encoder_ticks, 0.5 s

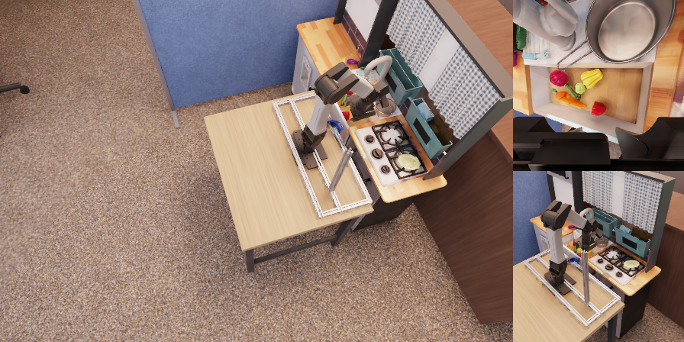R joints 13 93 47 -27 -18 16, 254 124 151, 20 36 -91, 4 -93 -37, 65. Camera -442 -696 1454, 13 44 -89, 96 -29 0
2197,3103,2584,1740,1844,2229,65

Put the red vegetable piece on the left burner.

2222,3125,2586,1755,1864,2259,65
